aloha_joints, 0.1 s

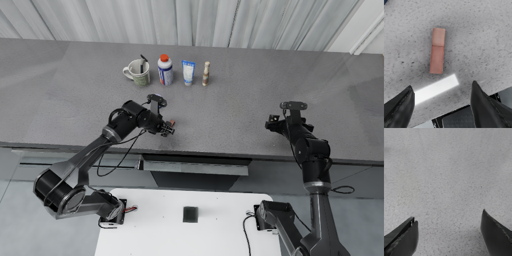R joints -7 52 -51 3 40 1, 282 -303 180, 79 -2 -61, -3 -100 0, 59. L joints -33 79 -68 -2 60 -11, 270 121 101, 32 -20 -93, -39 -92 6, 51. Camera -109 8 795, 48 0 -88, 3 -100 2
[-0.584, 1.376, -1.185, -0.035, 1.047, -0.198, 0.52, -0.125, 0.903, -0.887, 0.056, 0.707, 0.015, 0.60]

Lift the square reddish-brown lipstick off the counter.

[-0.589, 1.412, -1.172, 0.013, 1.038, -0.191, 0.53, -0.127, 0.906, -0.880, 0.062, 0.697, 0.005, 0.60]
